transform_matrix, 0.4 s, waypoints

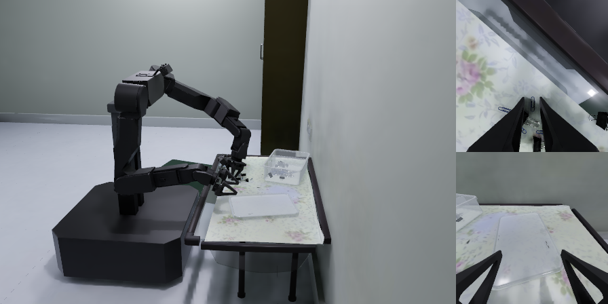R 438 -217 105, 93 1 -37, 2 -100 1, 99. L 386 94 13, -23 -21 -95, -66 75 0, 25. Camera 598 -1754 828, -12 93 -34, 99 12 0
right matrix: 0.370 0.019 0.929 0.438 0.015 -1.000 0.015 -0.217 0.929 0.009 -0.370 0.105; gripper: 0.099
left matrix: -0.711 -0.665 -0.231 0.386 -0.631 0.747 -0.210 0.094 0.312 -0.003 -0.950 0.013; gripper: 0.025

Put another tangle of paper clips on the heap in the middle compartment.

right matrix: 0.370 0.019 0.929 0.437 0.015 -1.000 0.015 -0.217 0.929 0.008 -0.370 0.102
left matrix: -0.711 -0.664 -0.232 0.384 -0.632 0.748 -0.205 0.093 0.309 0.001 -0.951 0.010; gripper: 0.015
